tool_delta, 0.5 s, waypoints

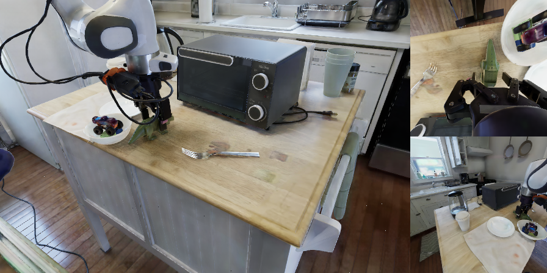R -166 382 655, 0 100 0, -73 0 68, 79. Camera 412, -2 55 84, 100 4 0

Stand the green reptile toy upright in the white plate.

R500500502500500500461
